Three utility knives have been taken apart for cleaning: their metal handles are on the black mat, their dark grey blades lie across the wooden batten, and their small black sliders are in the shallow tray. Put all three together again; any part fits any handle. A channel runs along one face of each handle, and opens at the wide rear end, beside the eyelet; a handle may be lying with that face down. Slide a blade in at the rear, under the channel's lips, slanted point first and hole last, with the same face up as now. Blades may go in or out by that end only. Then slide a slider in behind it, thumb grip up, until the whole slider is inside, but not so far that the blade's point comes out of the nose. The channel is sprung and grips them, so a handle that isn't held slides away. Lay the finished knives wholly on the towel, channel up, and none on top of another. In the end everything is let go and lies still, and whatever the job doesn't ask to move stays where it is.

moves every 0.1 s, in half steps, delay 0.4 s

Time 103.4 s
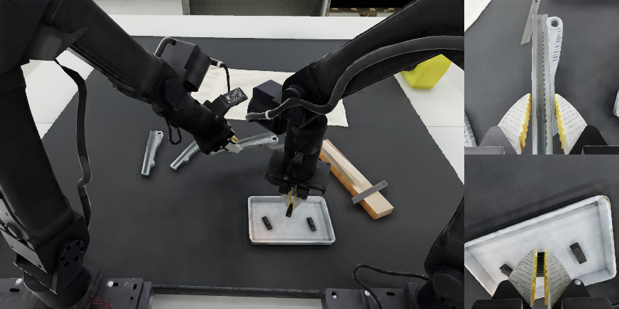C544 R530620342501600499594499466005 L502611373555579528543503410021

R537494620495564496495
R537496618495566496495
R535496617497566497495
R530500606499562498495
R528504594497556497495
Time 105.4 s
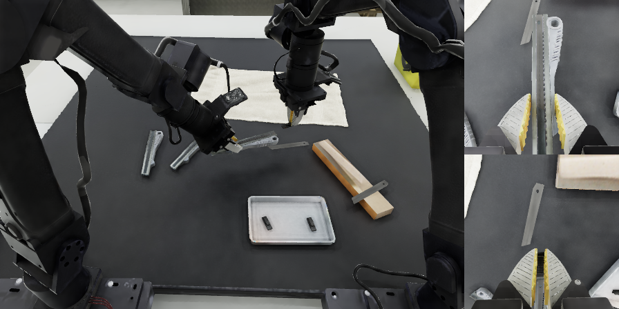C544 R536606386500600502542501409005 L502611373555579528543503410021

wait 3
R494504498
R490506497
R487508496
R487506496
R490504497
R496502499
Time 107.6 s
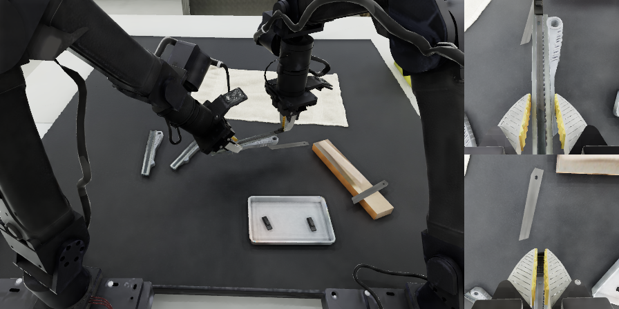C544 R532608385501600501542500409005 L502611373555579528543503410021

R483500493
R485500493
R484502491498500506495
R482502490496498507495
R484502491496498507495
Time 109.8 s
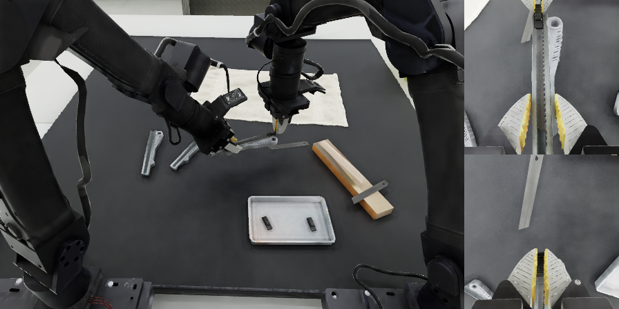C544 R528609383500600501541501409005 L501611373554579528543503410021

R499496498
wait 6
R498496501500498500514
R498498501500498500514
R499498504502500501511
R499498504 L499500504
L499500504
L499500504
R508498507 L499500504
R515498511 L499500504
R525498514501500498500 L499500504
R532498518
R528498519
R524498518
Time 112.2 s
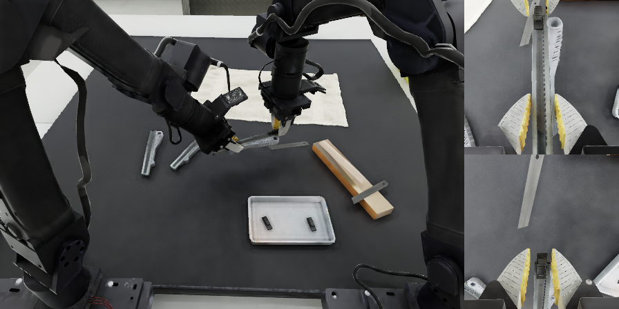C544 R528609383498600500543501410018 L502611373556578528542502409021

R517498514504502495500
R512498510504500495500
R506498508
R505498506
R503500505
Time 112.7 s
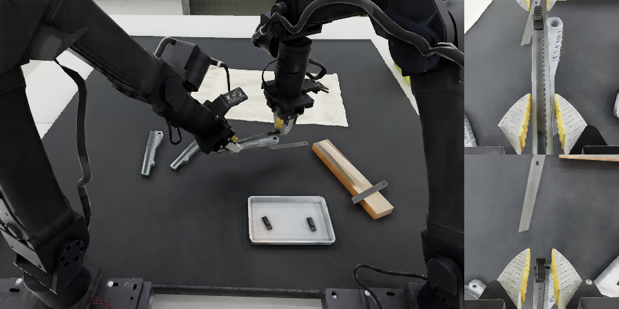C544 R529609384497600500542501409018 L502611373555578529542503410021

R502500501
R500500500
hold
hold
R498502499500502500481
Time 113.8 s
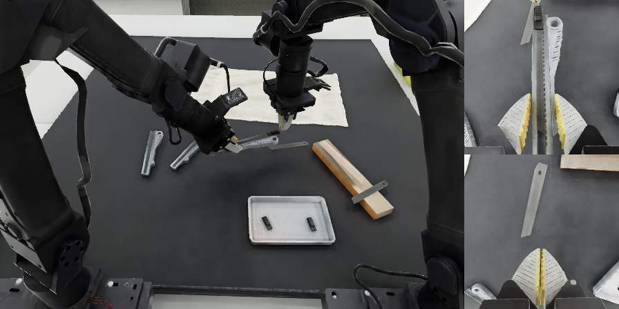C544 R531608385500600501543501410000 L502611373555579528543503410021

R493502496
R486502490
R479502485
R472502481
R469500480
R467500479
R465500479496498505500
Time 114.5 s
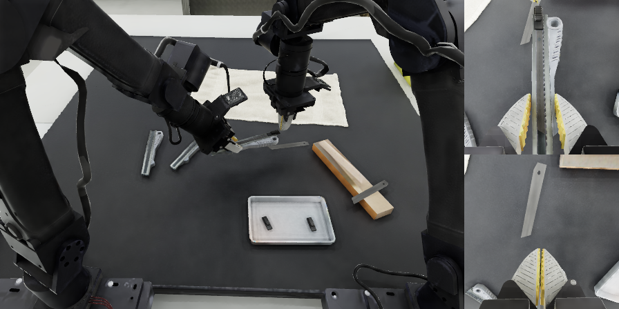C544 R530608385500600501541501409000 L502611373555579528543503410021

R470500482496498507500
R475500486496498507500
R478500489496498505500
R478500489496498505500
R482500490496498505500
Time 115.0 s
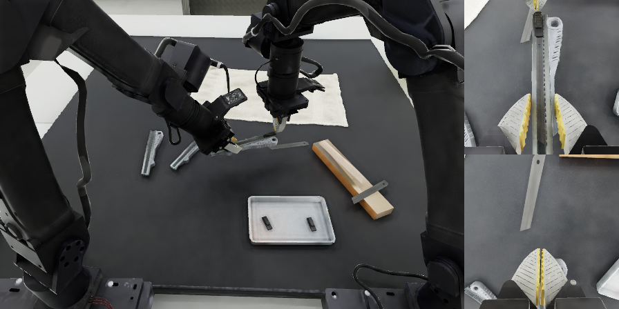C544 R527608383502600503541502409000 L502611373554579528543503410021

R482502490496496505500
R484502491496496505500
R488502492
R493502496
R497502497
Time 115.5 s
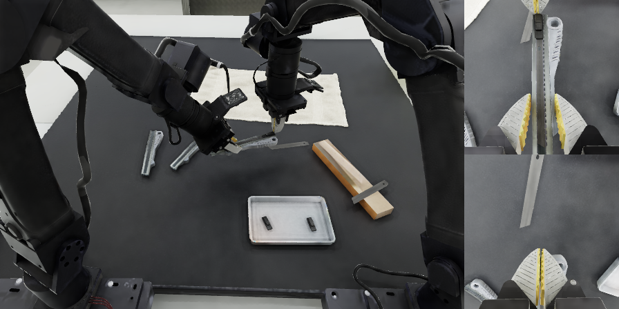C544 R526608383502600502540502409000 L502611373554579528543503410021

R497502497
hold
hold
hold
hold
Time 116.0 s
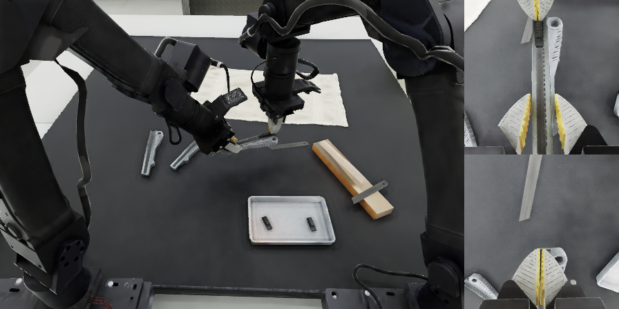C544 R525608382500600501541501409000 L502611373555579528543503410021

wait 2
R510496503501500498536
R519490508501500498536
R544482522501506498521 L499500502
R569474540503512497500 L499500504
R583498557501528496500 L494500519500492500490
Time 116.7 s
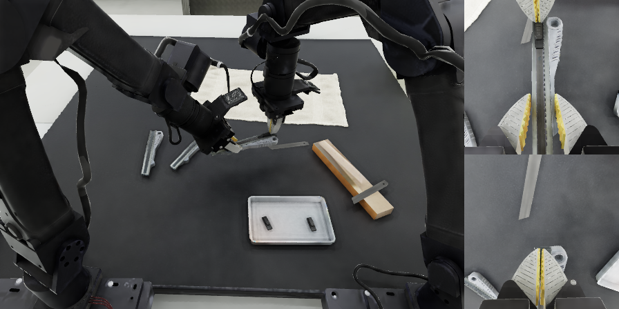C544 R524608382499600501542501409007 L502611373555579528543503410021

R588526560500540494500 L489502534500486500490
R571552547496536493500 L481506568499472502490
R556566530494532492500 L471514596497460503490
R537552522498524493500 L454518628496446505490
R529538515500518494500 L445520646496436505490
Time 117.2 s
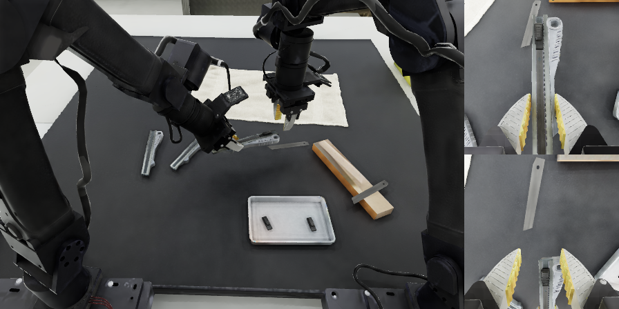C544 R531605386497600500536501407035 L503610374556578529543503410021

R527526508500512494500 L440520655494432505490
R527520506500510494500 L437520657494428505490
R529518502500510494500 L436522656494428505490
R529518502498510493500 L432524653494426506490
R530518499498510493500 L429526650494426506490
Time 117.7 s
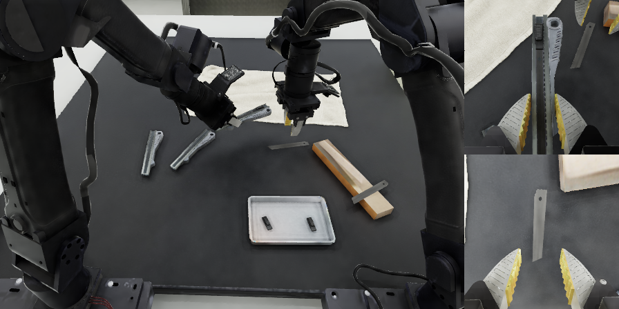C544 R536614390498600497524498403035 L501609395549576542562503422021

R530518499498508493500 L427526649494426505490
R528516498498506493500 L428524633496430505490
R519510500498504493500 L430524619496436505490
R510506501 L437536590496448505490
R506504500 L443546570498456506490
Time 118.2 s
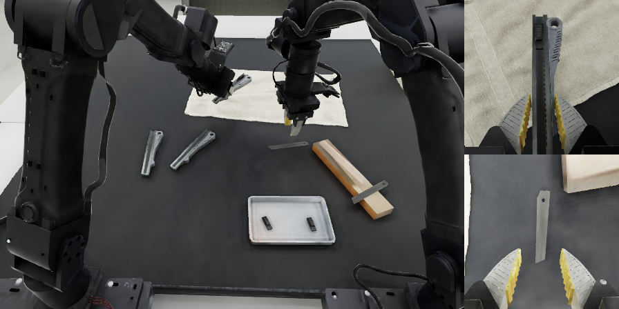C544 R537614391498600498522498403035 L495609427530576557587502451021

L447562542496466507490
L453572525495474509490
L457568512495480509490
L460556509498484508490
L462538507498486508490
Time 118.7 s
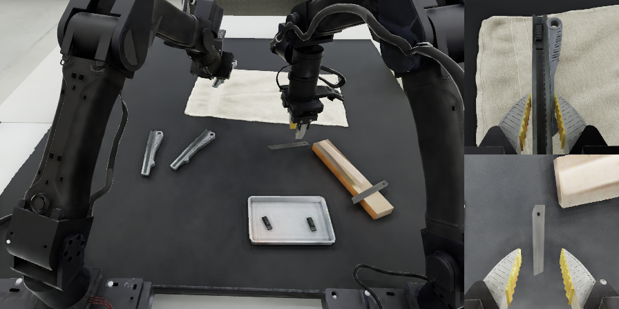C544 R539616391501600497520497402035 L490612447515576563597500477021

L461530505498486508490
L461530503498488508490
L461532503498488508490
L462532501495488509490
L461536498495488509490
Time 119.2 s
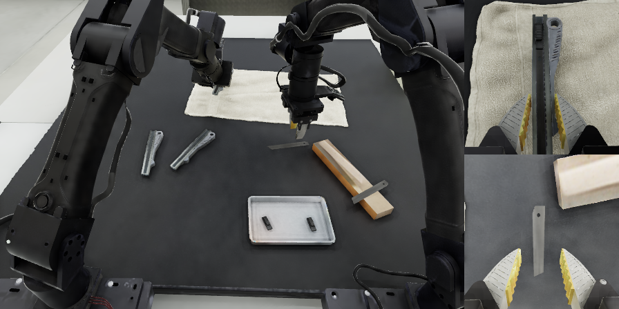C544 R540616391501600497520497402035 L489619448512577563598500482021

L465532498496490507490
L476522497496492505490
L489516495497496503490
L498510493
L502510494
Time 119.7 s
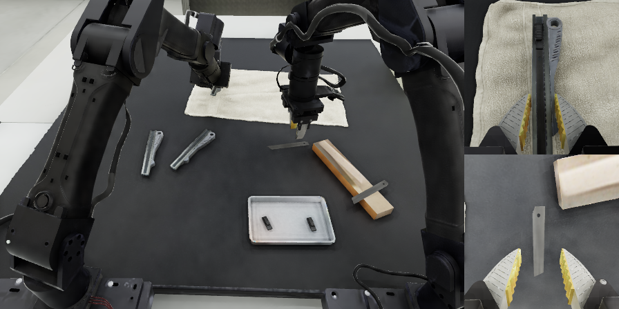C544 R540616391501600497520497402035 L487620449510577563599501484021

L504506495
L505502497
L504500499
L504498499
L504500499
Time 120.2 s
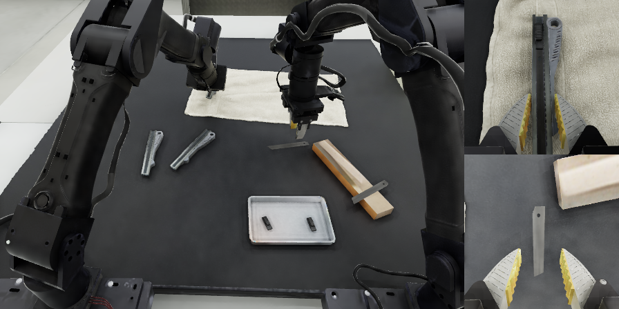C544 R540616391501600497520497402035 L484622449505578563599503488021

L504498499
hold
hold
R498498501502500501489 L502498501500500500520
R498498501502500501489 L502500501500500500520
R498498499500500500494 L502498501500500500516
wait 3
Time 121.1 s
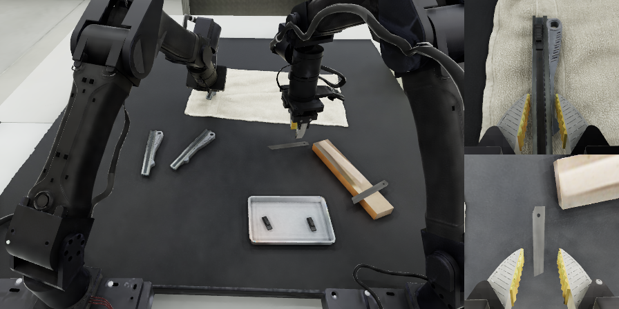C544 R540616391501600497520497402027 L484622449505578563599503488031

R500500500 L500496500
R500502500 L499494502
R502514501 L499472502
R504528501 L499448502
R507538498 L502404507
R509548490 L505364510507500496500
R510548488494500498500 L500328500514500496500
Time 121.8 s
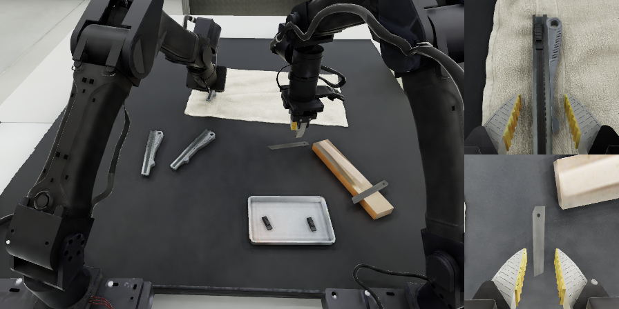C544 R539616391501600497520497402024 L484623448505579562599503488040

R510546486492500498500 L497306489521502494500
R509536486492500498500 L486330450519502493500
R508528488494500498500 L475376411514502496500
R508524488494500498500 L469430382506500495500
R508522488494500498500 L468458373502500494500
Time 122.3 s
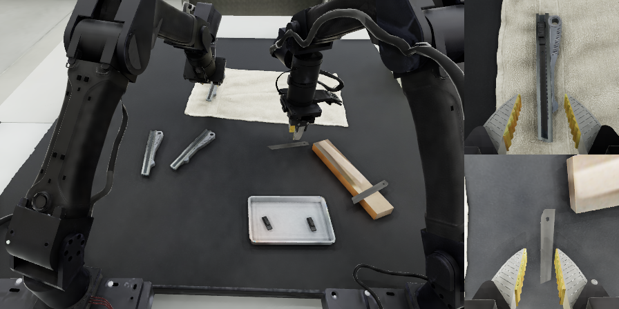C544 R539620392500600500520500402024 L483613445503582557599505488040

R507520490494500498500 L481468371496498478500
R507520490494500498500 L495468373491496460500
R507518492 L522470394486494437500
R504512495 L543476413479492418500
R501506498 L553484430474490408500
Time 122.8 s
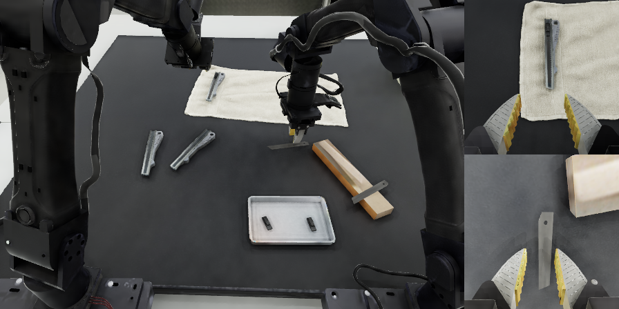C544 R539622392500600500520500402024 L476595425505580560599502489040

L555490435469490403500
L561488437466492400500
L562486433464492399500
L561484431462494398500
L560484428460494400500
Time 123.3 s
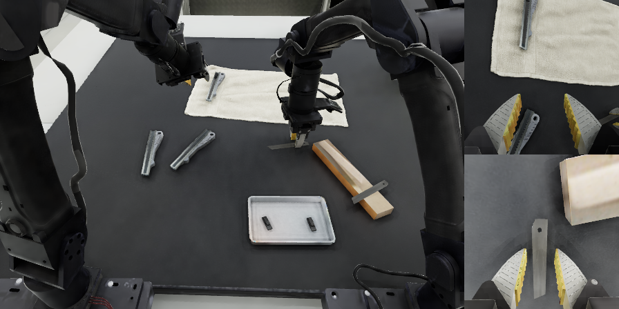C544 R540624391501600497519497402024 L480594408532579553593464497040

L554484427456496403500
L550490425451496406500
L542500431452500418500
L536520436448502432500
L527526447454504452500
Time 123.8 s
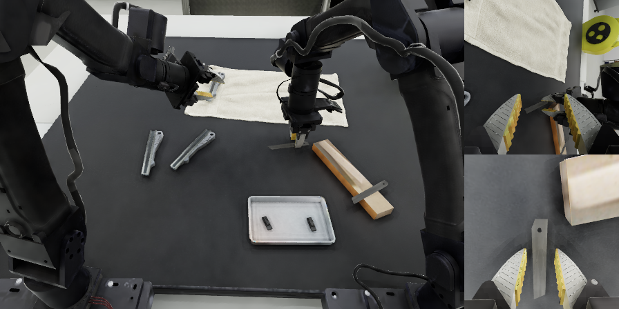C544 R540624391501600497519497402024 L491594399570553548555417511040

L524520457462506466500
L516512469475506480500
L512508474483506488500
L509508478489506495500
L508506480495506496500
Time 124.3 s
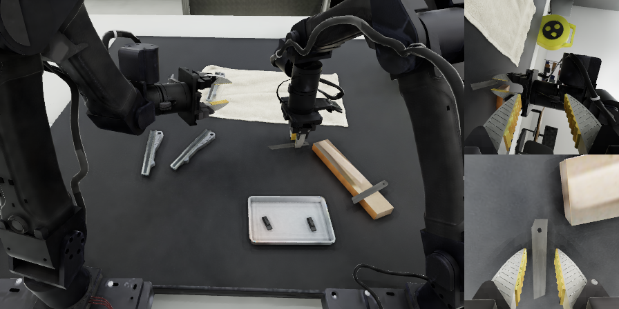C544 R540624391501600497519497402024 L497593392586523545511404527040

L508504480498508499500
L508506480498508499500
L507504483498506499500
L504502489
L502498494
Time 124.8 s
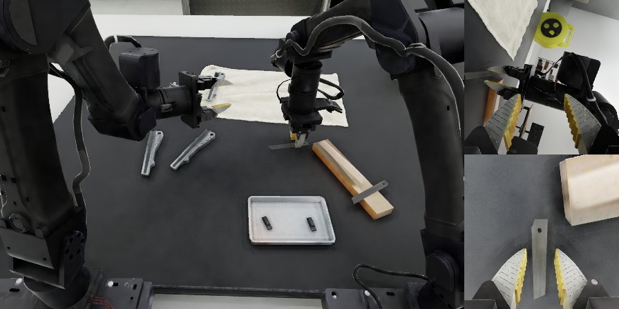C544 R540624391501600497519497402024 L498593391587521544505406535040

hold
L500496500
L500496500
L500496500
hold
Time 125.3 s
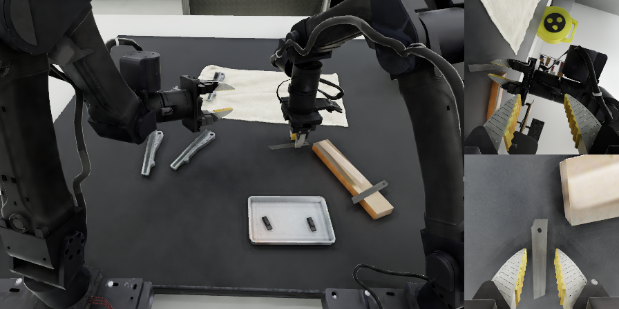C544 R540624391501600497519497402024 L499594388589521541505407536040

L499496502
L499496502
L499496502
L499496502
hold
L499496502
hold
L499496502
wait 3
R500500500
R500502500
R500504500
R500508500
R501510498
R501512496
R502510494
R502510494
R505510491
R503510490
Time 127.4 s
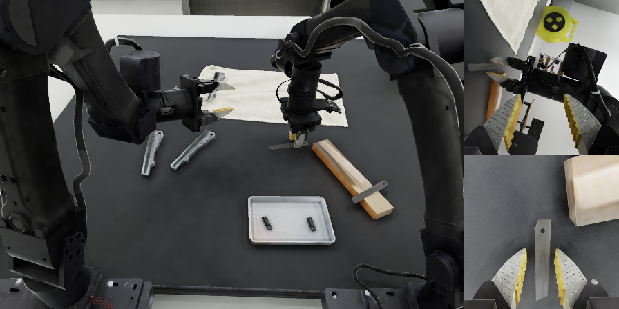C544 R540625391501600498519498402024 L499594388589521541505407536040

R503508490
R503508490
R503508490
R503508490
R503506490
R500500500500500500500
hold
R500498500
R500496500
R500494500
R501492498
R500490500
R500488500
R499488502
R499488502502500501485
R499488502502500501485
R499488502502500501492
R499488502
